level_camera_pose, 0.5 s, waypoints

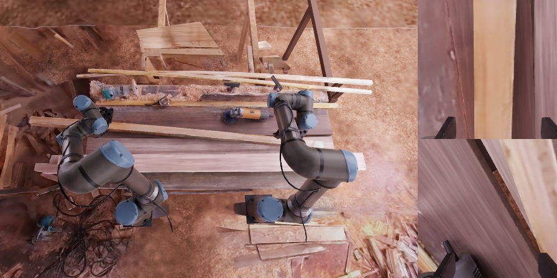R 440 1261 469, -16 96 24, -48 13 -87, 87. L -595 1281 491, 0 100 0, -7 0 -100, 87. Camera 1357, 2 95 30, 100 -2 0
R610815367484596524452513413087 L351820373500600500493500400087

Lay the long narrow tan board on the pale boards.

R598813353501600500491500400088 L351820373500600500493500400088
